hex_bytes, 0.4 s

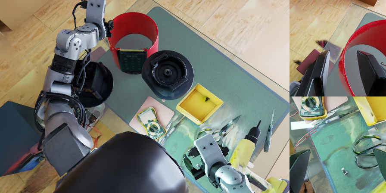R 160 610 3, -22 87 44, 90 1 43, 81. L -132 576 430, 18 62 76, 97 -1 -22, 35. Camera 765, 0 96 27, 100 0 0

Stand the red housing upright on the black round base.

7BB8447877FA8148130157F980980D80A8027F794F
